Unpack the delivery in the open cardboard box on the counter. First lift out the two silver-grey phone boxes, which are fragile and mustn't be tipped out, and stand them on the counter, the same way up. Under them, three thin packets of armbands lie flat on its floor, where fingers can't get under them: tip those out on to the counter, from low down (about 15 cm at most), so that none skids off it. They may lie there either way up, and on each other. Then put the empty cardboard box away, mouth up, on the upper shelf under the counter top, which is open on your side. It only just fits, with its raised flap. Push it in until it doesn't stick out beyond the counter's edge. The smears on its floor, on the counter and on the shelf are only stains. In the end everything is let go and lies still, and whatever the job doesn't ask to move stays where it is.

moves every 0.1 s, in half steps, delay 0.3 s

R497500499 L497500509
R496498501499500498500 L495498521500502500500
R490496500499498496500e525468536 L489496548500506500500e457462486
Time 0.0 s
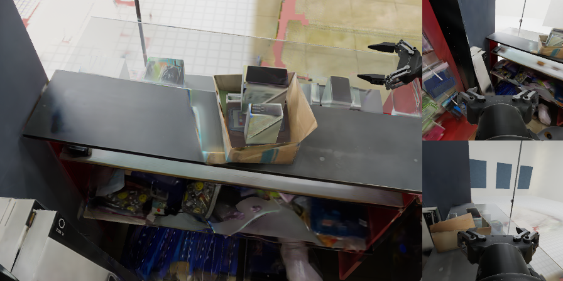C554 R587663427412524542542497591102e715674338 L483667251461559571588501547102e593633164

R483494497498496494500e534454550 L483498567500508500500e436450483
R478498493498494489500 L482502594497512499500
R475494495498494489500 L477498612499512498500
R467486494498492489500e512456581 L485494628499514498500e375470505
R462486494497492488500e513438598 L491496629500512500500e376456514
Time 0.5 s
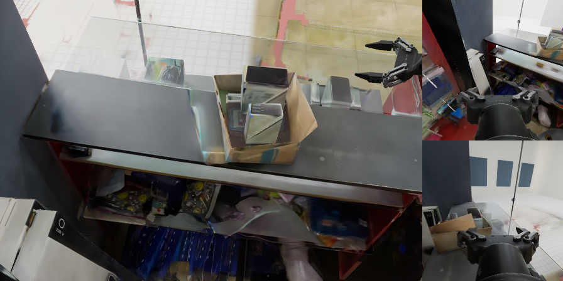C554 R584663427413529540541497591102e718669347 L479667264464559572590501543102e581628163

R459492494497490481495 L503500629498510501500
R456490496497490481495 L509500631499510498500
R453486498497490481494e496374623 L518498633499510498500
R453492495495490479500e485366617 L520498629498510501500e383470555
R453492498497490478500 L530498627498510501500e390468562
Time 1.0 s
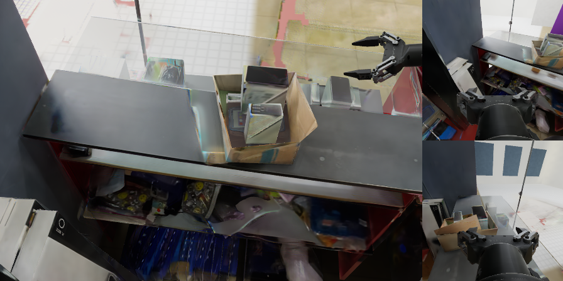C554 R574660426414541532534496594099e718654369 L477666297472560575594500535102e550622168

R454492500497490481500 L538498624500510500500
R455494501497490481495 L547496620500510500500
R455496501497490481495 L554498616499508498500
R453498503497490481495 L566500615499508498500
R453500503497492481500 L570500614500510500500
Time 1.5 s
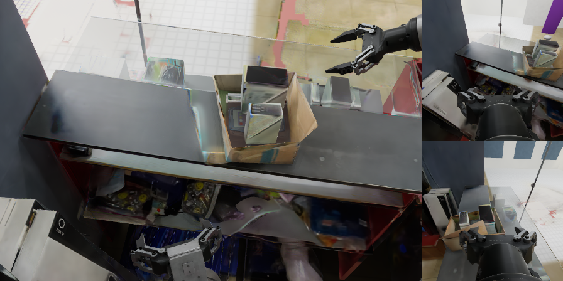C554 R562658423421557521524497597095e711624394 L484665330477560577596501528102e522616184

R455504501497492481500 L576500608500510500500
R455504501497490481500 L578498604500510500500
R456502503496492483500 L585496597500510500500e448462612
R461502502496494483500e420404506 L590496591499510498500e457456616
R468504502497494485495e426408497 L593496580498510501500
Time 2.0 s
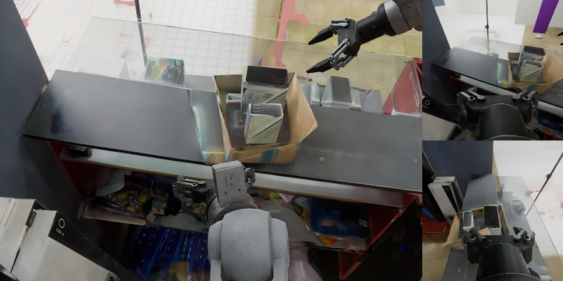C554 R552658422429569513516498599091e695598405 L500665356483561578598500522102e504612207

R474500508499494488495 L595496573498510501500
R480502506499496491495 L584494559500508500500
R483502504497498492500e452446486 L570494549500506500500
R486500500e459442482 L543498531e499474552
R494498509 L529498521502504499500e502472532
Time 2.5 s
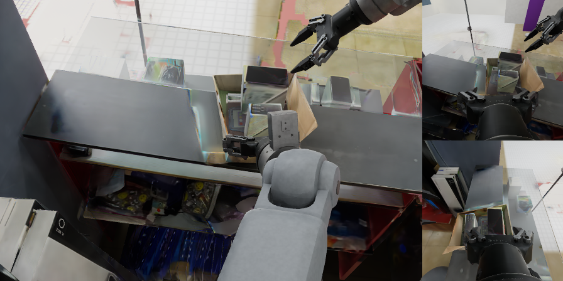C554 R543659422438578505509500600086e677578407 L526664378490561578599500512102e495605235

R501502504 L506498508
Re491486494
Re491486494
hold
hold
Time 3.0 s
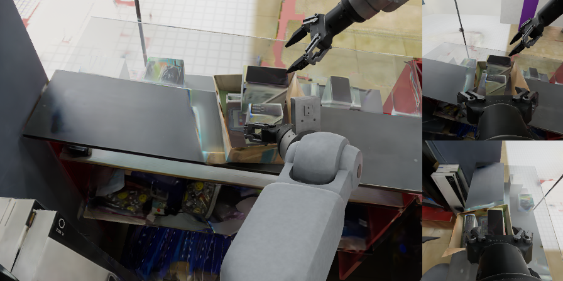C554 R541659422439579504509502600085e671571405 L532664382493561579599499510102e494601245

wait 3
R496506501502498499500 L500506507500502500500
R491514501 L499512513500504500500
R483534504500496500500e455476494 L497530524498510501500
R476546507500494500500e440476497 L495546532497512499500
R475560510 L491554540497506499500
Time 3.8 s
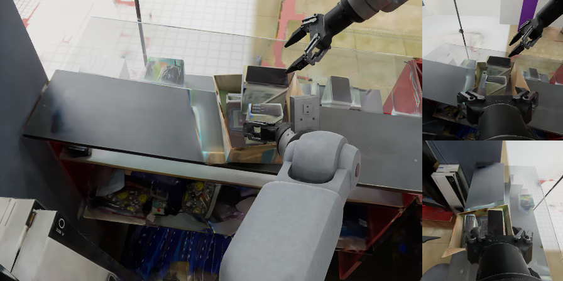C554 R541660422439579504508501600085e669569404 L532664384493561579600500509102e494601246

R468562507 L493552546499502498500e501508552
R468554502 L499546544e501506552
R469544501 L494540541
R475534502e455504504 L497532531
R479530502e462502501 L498528526
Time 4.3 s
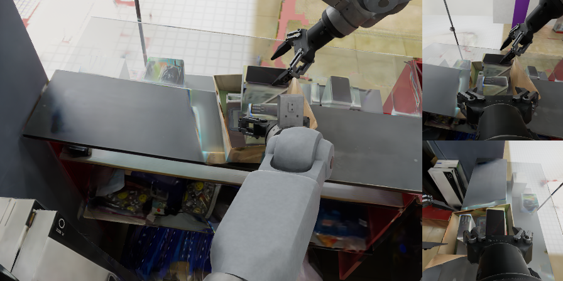C554 R533673423439580503505501600085e656568406 L532675395499561579600499502102e494604255

R488520503 L500520517
R494514502 L500514510
R496504501500500500460 L501506504500500500460
R497502499500500500460 L503504501500500500460
R497500499500500500460 L503504498500500500460
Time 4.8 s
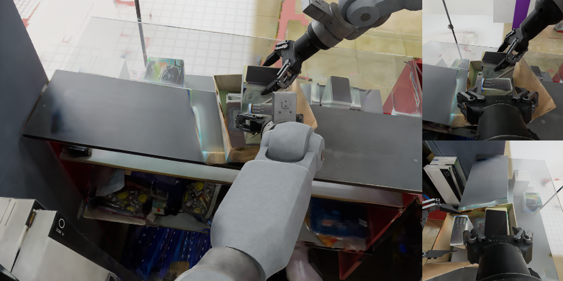C554 R529680423440580503505501600085e648569407 L531680400498561579600499502102e494606262

R497500499500500500460 L502506499498500501460
R497500499500500500460 L502506499498500501460
R497500499500500500460 L502506499499500498460
L501504497499500498460
R497492499 L501500497
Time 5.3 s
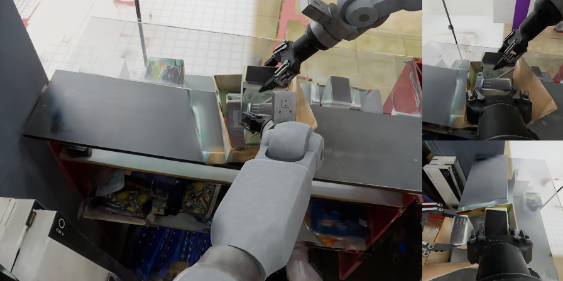C554 R528680423440580503505501600057e648569407 L531680401498561579600500502074e494606262

R498486501 L501494497
R497466502 L501478497e502478496
R492446506 L498464497e503472493
R485420510 L496444501
R483406511 L495426503
R481410511 L494422506
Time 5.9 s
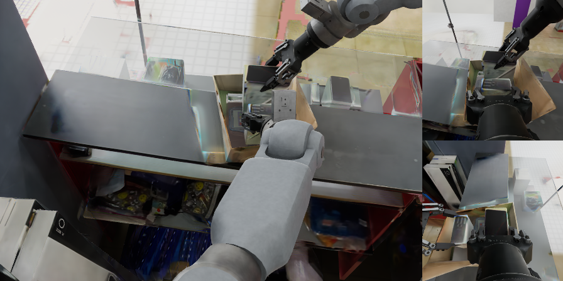C554 R529676423441581502505502600056e648567406 L531679400499563578600499502073e495604262

R483422511e498458468 L494430506
R488446508e490460468 L495450503
R492462510 L496460505
R497480509 L498476504e505476497
R496486505 L499480506e504478499
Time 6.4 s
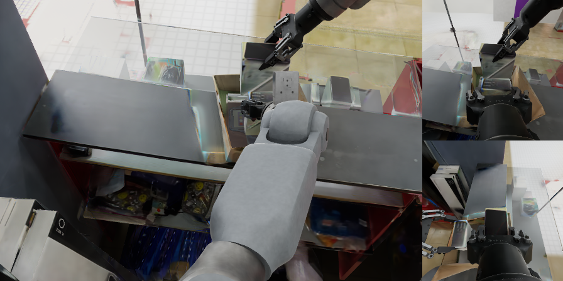C554 R526659424440580502505502600056e650561401 L530666399499563578600499502073e495598259

R498490504 L501484504
R498490504 L502486506
R498490504 L502484506
R498492504 L501486504
R498494504 L501492504
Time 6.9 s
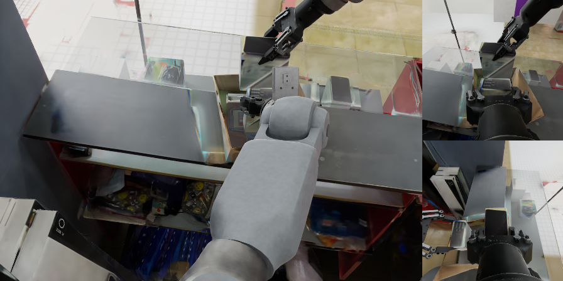C554 R526658425440580502505501600056e649558399 L529665399499563578600499502073e496596259

R498496501 L501496502
R498496501
hold
hold
hold
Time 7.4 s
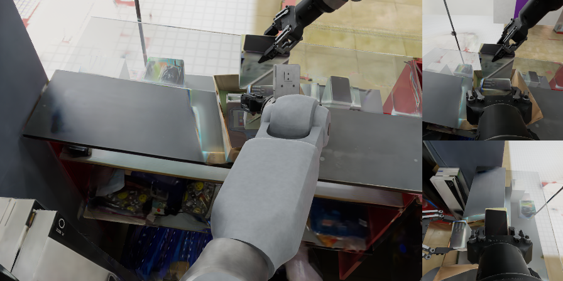C554 R526657425440580502505501600056e649558399 L530664400499562579600499502073e496595259

R505500511 L486498505
R511500519500504500490 L473498506
R527500547500510500490 L432498514499494503490
R538500564500514500490e513490491 L403498520498490501490
R554502587500520500490e519490492 L372496529500486500490
R562500596502522499490 L357494531501486502490e504486509
R571502594500522500490 L350502531498486501490e506486520
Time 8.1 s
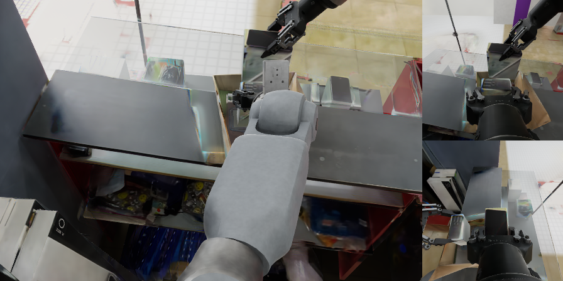C554 R530657433440580505511502599056e653559399 L521662403498562579600499504073e496595259

R577506588500524500490 L351500533498486501490
R587510579500524500490 L349500534501484502490
R594512567499524498490e547498490 L350508531500484500490
R600518555499524498490e548496485 L353514529498484501490
R601520550500522500490 L349512530498484501490e513510561
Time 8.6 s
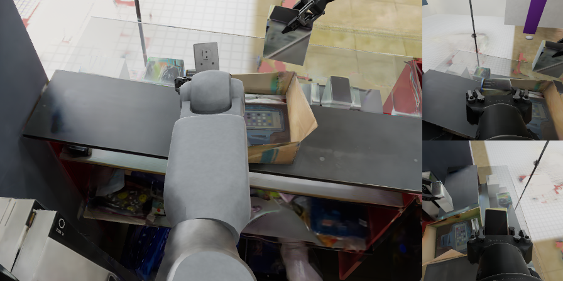C554 R546657453441579516529501596056e660559399 L491661411491561579599499513073e497594263

R587532540498520501490 L349514530500484500490e518514573
R572540531497516499490 L345512528500484500490
R544554516499510498490e506510506 L358520521501484502490
R527562511e492512513 L369526516499486503490
R512574499 L408550507498490501490
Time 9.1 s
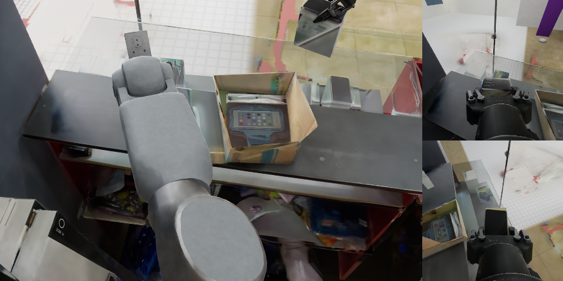C554 R571664468446580527548502588056e672562398 L455664421483561577597498523073e501600279

R505580497 L434564499499492503490
R501564494 L459562494
R498546494 L477552494
R495524496 L489526498
R496514498 L492518496
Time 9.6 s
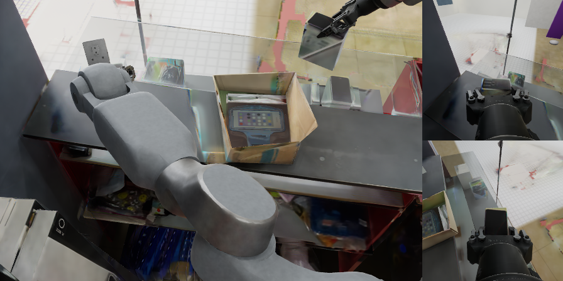C554 R574680470447580529550502586056e672566401 L436676424478561576596499529073e506611295

R497504499e505508504 L495508496
Re507508503 L496508498
L496506498
L498506497
L498506497
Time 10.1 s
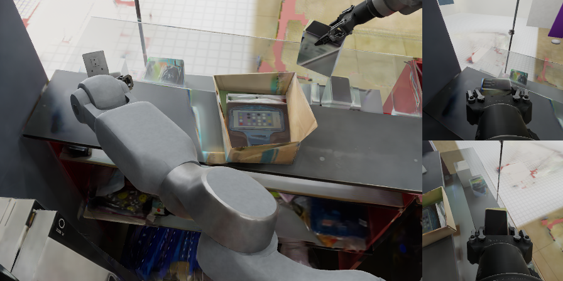C554 R574683470447580529550502586056e671568403 L435679424477560576595499530073e507616297

L498506497
L498504497
L498504497
L498504497
L498502497
L498502497
L498502497
L498502497
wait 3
R500500500500502500531 L499502498499500498530
R500500500500502500531 L499502498499500498530
R499500498498500501527 L501502502500500500526
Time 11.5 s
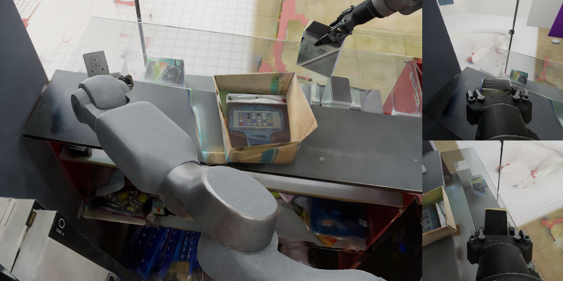C554 R574683469447580529550502587056e671569404 L435679424477561576596499530073e508616297

R503506498498500501509 L506500506502502499509
R506506501 L507498507
R506506501 L502498503
R504504499 L505500504
R502504499
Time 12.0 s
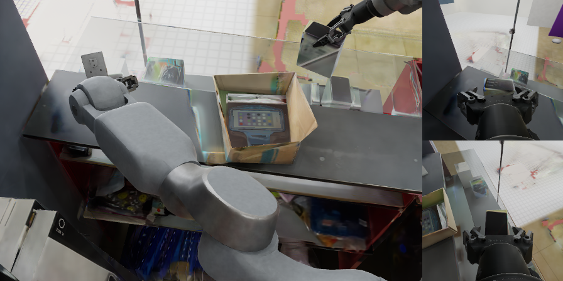C554 R573682469446579529550502587086e671569404 L434679423477561576595499530102e508616297

R503498498 L504494495
R505492497 L507488488
R512480492 L507468471
R517470489 L515454461
R522458485 L527448448
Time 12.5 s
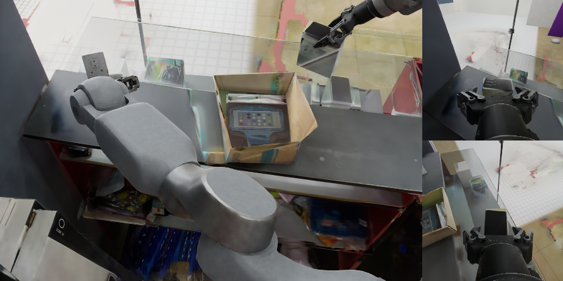C554 R574682469447579529550502586086e673568403 L435679422477561576595499530102e506613293

R525452483 L542450440
R518452480500498500500 L557460428500506500494
R512454478500496500500 L569472420499508498494
R495462472499490503495 L583488408499512498486
R481470469499488506495 L589498399499514498489e495464375
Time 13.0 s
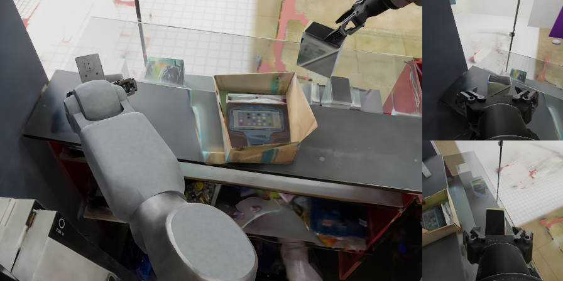C554 R579674466447580529550502586086e678565398 L437668409476561576595499531101e498602274

R465484466500484507486 L592506394499514498484e504472374
R450488461500480507489 L594506396499512498489
R439496457498476508483 L592506394502512499484
R433500458500476510488 L594504396502514499488
R436510459500478507484 L592504394499512498483
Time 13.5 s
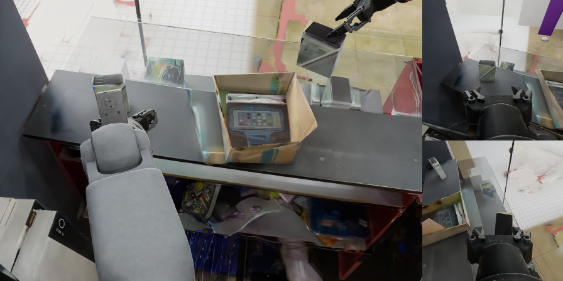C554 R575667459441578523541504591076e681563395 L455665384483561577597499522082e496594242

R436516456500476507489 L592502394499512498489
R441526455500478507486e474528530 L592502394501514497484
R448534458500480507491e475532531 L591502395501512497489
R457532461497484507490 L580500407502510499486
R467528469498486504494 L573500422502510499491
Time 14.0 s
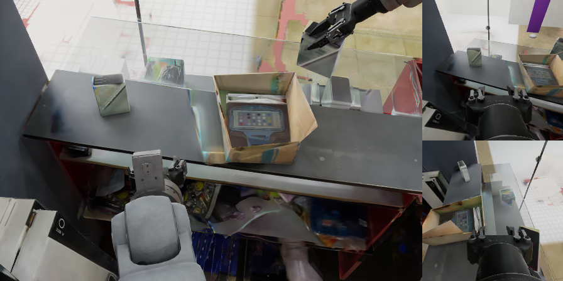C554 R558670447432573508518506598052e675566401 L478666353492561579599499511057e505599209

R478518481499490503495 L549500448501506497493
R484510487499494503500 L532498469501504497500
R489502495 L515498487
R494498499 L505498497
R497496499
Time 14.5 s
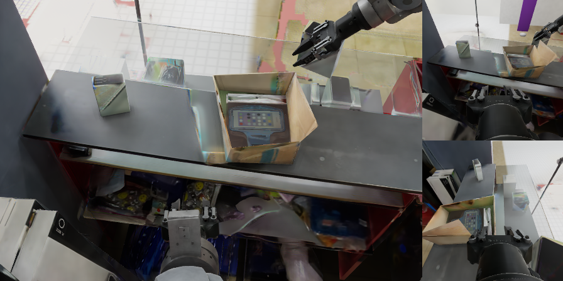C554 R551676440429571500508508599042e670571405 L491666336497561579600498506042e516611189

R497496499
R497498499
R497498499
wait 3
R496504501
R491512501
R479528502
R471540503
R464548500
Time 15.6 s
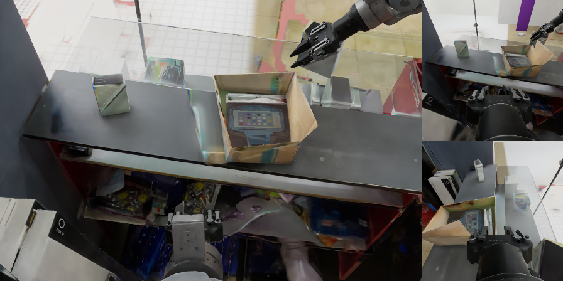C554 R550677439429570499507508599041e668572406 L492666335498561580600497505042e518612188

R462548501
R464544500
R468540502
R472532502
R479526502
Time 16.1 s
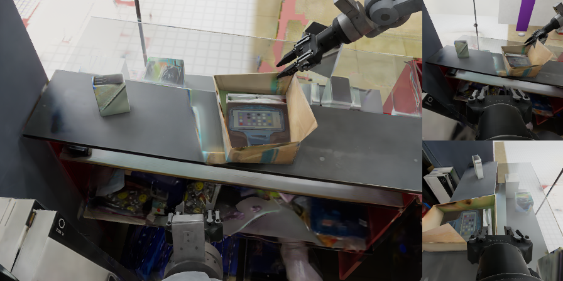C554 R541688440429570499507508599041e657576410 L492666335498561580600497505042e518612188

R487516502
R492510503
R495504503502500499460
R497502502502500499460
R498500501500502500471e507506503
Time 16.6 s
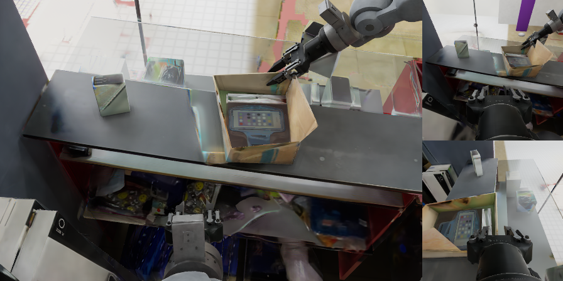C554 R536693440429570499507508599041e651579412 L492666335498561580600497505042e518612188

R501500502500502500491e509508503
hold
hold
hold
R501496502
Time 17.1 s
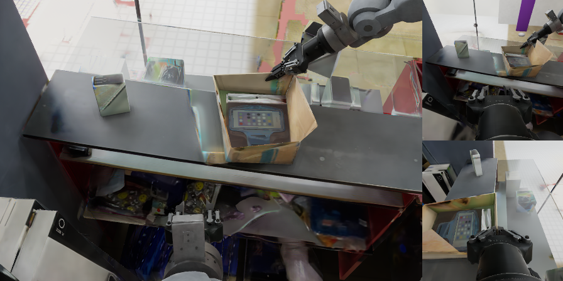C554 R535693440429570500507507599005e651580413 L492666335498561580600497505042e518612188

R501490502
R500478500
R500466500
R497458499
R496456501
R496466501
R496476501
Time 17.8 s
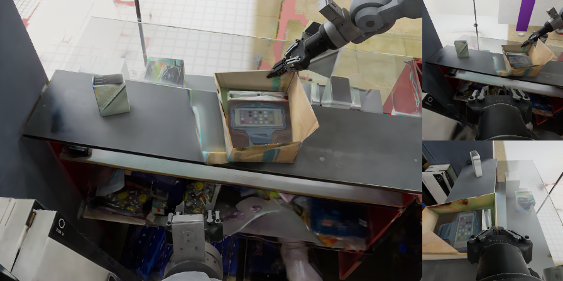C554 R536690440430571500507507599005e652578412 L492666335498561580600497505042e518612188

R499488498
R496490498
R497492499
R497492499
R497494499
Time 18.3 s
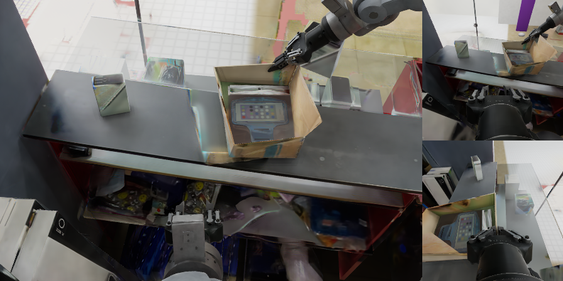C554 R536685440430571500507507599005e654576411 L492666335498561580600497505042e518612188

R497494499
R497494499
R497496499
R497498499
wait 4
R499490498503496501496
R498480497508492502496
R495456496522484507496
R496442493530476509496
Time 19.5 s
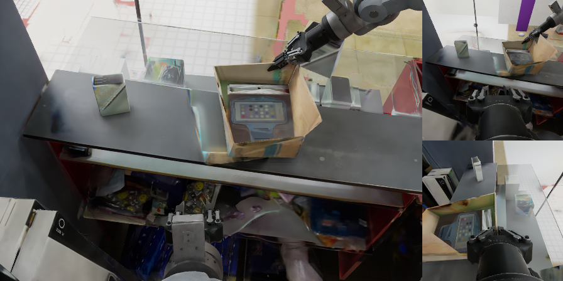C554 R536684440429571500507507600005e655575410 L492666335498561580600497505042e518612188

R493422490540470509496
R489410488546468510496
R482404483548468511496e533468473
R482408483550468510496e530472477
R475410481551468511496
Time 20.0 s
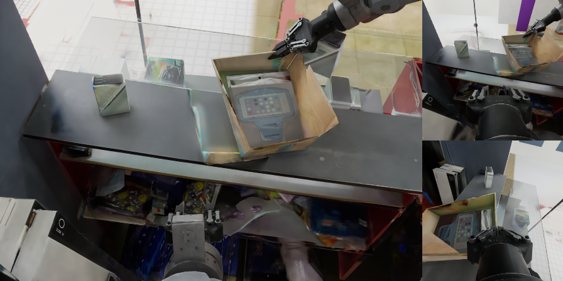C554 R533667438424565503484477596005e659569406 L492666335498561580600497505042e518612188

R469412480551470511496
R469426480552472506496
R469430480553472503496
R467440479554472502496
R466448482554474502496e482470473
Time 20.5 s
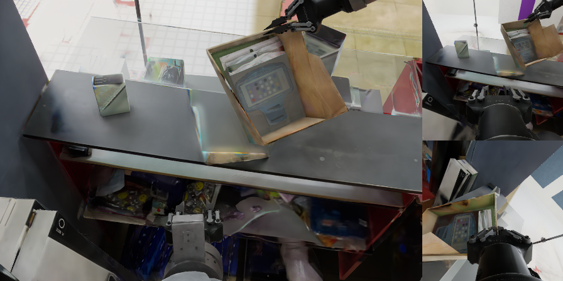C554 R527646433417556508464436568005e663560399 L492666335498561580600497505042e518612188

R467464479554474497496e474472476
R464472479554474495496
R461484478555474492496
R462494480553474489496
R462512480552472487496
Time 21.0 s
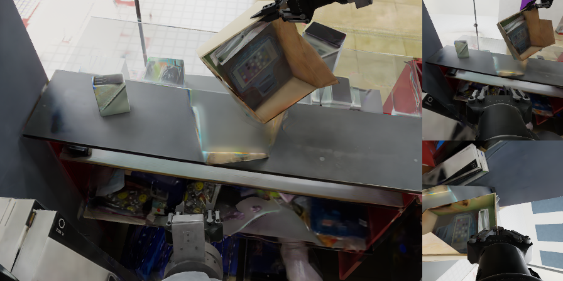C554 R518635427416552513451415519005e656552392 L492666335498561580600497505042e518612188

R462522483553472486496e439486478
R464536486552472484496e433492480
R462544483549472484496
R460556484551470482496
R464566486552470484496
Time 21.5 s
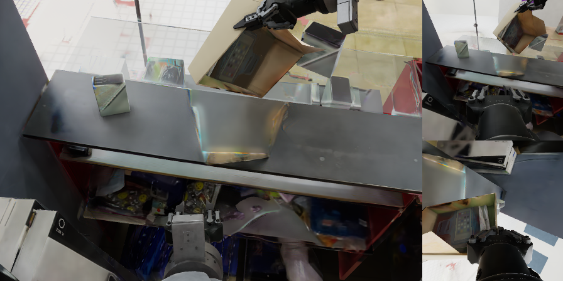C554 R509639421419556516442425466005e641547385 L492666335498561580600497505042e518612188

R467574486552470487496e433528509
R468580485551470490496e441540523
R474568486542474498496
R481560486536478503496
R493542493530484509496e476540533
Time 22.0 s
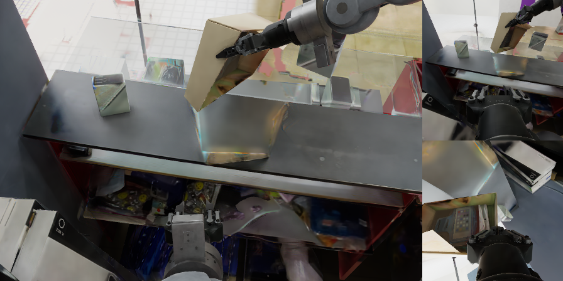C554 R501657416421558521450459424005e623549383 L492666335498561580600497505042e518612188

R498528497525488515496e496544548
R499512498518494524496
R499512496517496525496
R503516498512496521496e500552546
R503516498508496516496e546580590
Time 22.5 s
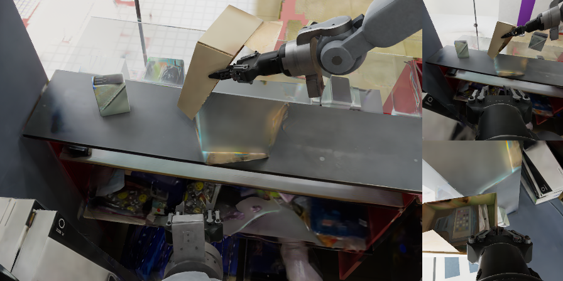C554 R497665414413543524464476410005e616560391 L492666335498561580600497505042e518612188

R501508502503500512496
R498500501500502510496
R495496496502498506496e522532529
R498496501e518520519
hold
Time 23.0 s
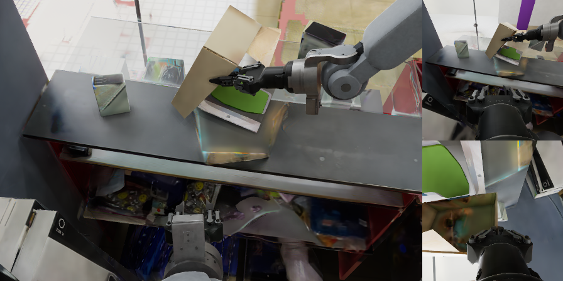C554 R498668414408531525468479408005e619572402 L492666335498561580600497505042e518612188

R499496498
hold
hold
hold
hold
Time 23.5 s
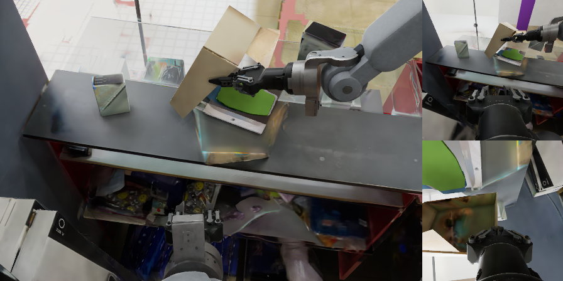C554 R498668413408529525469478408005e622575405 L492666335498561580600497505042e518612188

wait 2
R503490501494502499496
R503480501488504496496
R506444498474508494496e577490518
R508414494462512494496e601484517
R512382497450520500496
